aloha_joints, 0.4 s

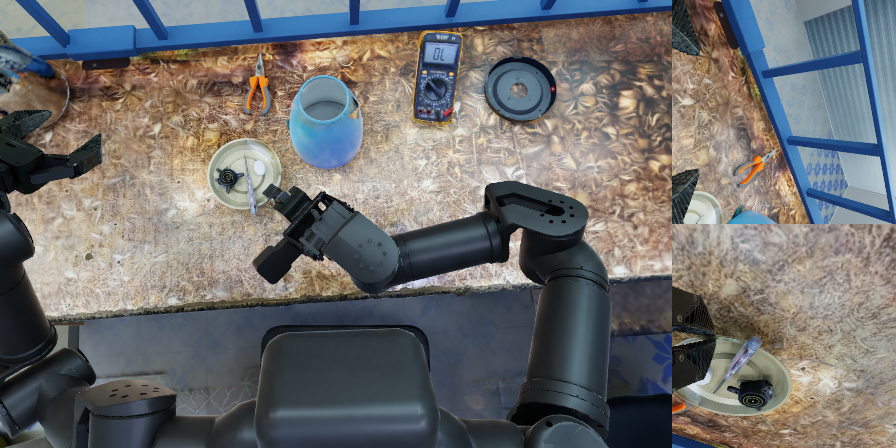R joints 110 -159 -80 -122 25 54 43, 403 142 358, 43 49 -76, 50 57 65, 4. L joints -12 44 30 -126 -2 80 -71, 483 433 547, 75 -33 -58, -41 -91 -1, 95. Camera 148 -7 1271, 21 2 -98, 0 -100 -2
[-0.201, 0.771, 0.515, -2.194, -0.028, 1.404, -1.238, 1.00, 1.927, -2.771, -1.398, -2.126, 0.440, 0.950, 0.745, 0.05]

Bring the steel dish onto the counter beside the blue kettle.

[-0.201, 0.771, 0.515, -2.194, -0.028, 1.404, -1.238, 1.00, 1.931, -2.810, -1.419, -2.037, 0.417, 0.906, 0.732, 0.00]
